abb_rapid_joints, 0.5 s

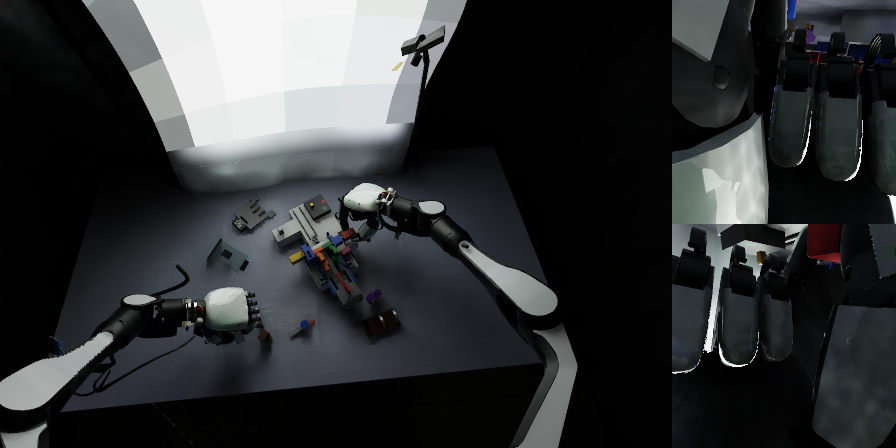R joints -27 -86 109 -72 29 29, 539 -72 79, -46 78 -43, -87 -50 3, 18, tips 51 95 64, 57 54 70, 21 75 0, 32 74 -16, 44 72 -32. L joints 57 -56 81 68 -65 11, 322 220 49, -61 -20 -77, 31 -95 0, 18, tips 37 -94 66, 39 -54 73, 15 -76 5, 30 -74 -7, 46 -73 -20. Camera 135 9 953, 45 -5 -89, -11 -99 0
T_ROB_R: MoveAbsJ [-27.2,-86.2,109.4,-72.2,28.8,28.6], vmax, fine, tool0;
T_ROB_R: g_MoveTo 17.7;
T_ROB_R: Set_thumb [51.1,95.1,64.2];
T_ROB_R: Set_index [56.7,53.6,69.9];
T_ROB_R: Set_middle [20.9,75.2,0.1];
T_ROB_R: Set_ring [32.0,74.0,-15.8];
T_ROB_R: Set_little [43.9,72.3,-32.3];
T_ROB_L: MoveAbsJ [57.1,-55.6,80.8,67.5,-65.1,11.1], vmax, fine, tool0;
T_ROB_L: g_MoveTo 17.9;
T_ROB_L: Set_thumb [37.0,-93.9,66.4];
T_ROB_L: Set_index [38.9,-54.1,72.5];
T_ROB_L: Set_middle [15.5,-75.6,4.7];
T_ROB_L: Set_ring [30.5,-74.4,-7.1];
T_ROB_L: Set_little [45.8,-72.9,-19.7];

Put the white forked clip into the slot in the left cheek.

T_ROB_R: MoveAbsJ [-27.0,-87.1,110.1,-73.0,29.3,29.6], vmax, fine, tool0;
T_ROB_R: g_MoveTo 12.9;
T_ROB_R: Set_thumb [51.2,95.7,64.2];
T_ROB_L: g_MoveTo 0.0;
T_ROB_L: Set_thumb [37.1,-94.0,66.4];
T_ROB_L: Set_index [38.9,-54.0,72.5];
T_ROB_L: Set_middle [15.5,-75.6,4.8];
